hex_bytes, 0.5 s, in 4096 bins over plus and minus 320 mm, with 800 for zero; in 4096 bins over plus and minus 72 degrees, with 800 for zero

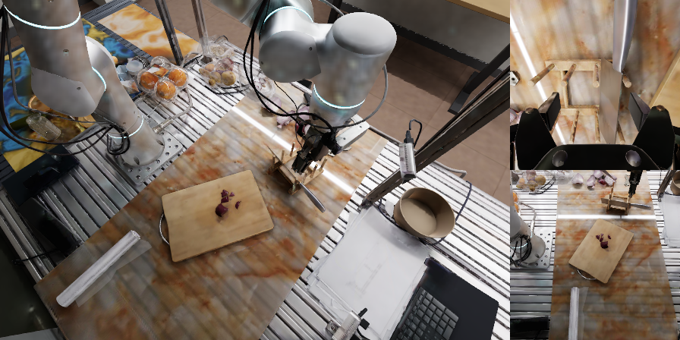R 167 646 351, 0 100 0, -80 0 -60, 76. Camera 790, 0 89 46, 100 0 0

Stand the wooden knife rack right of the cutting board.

80580B806800800800A07
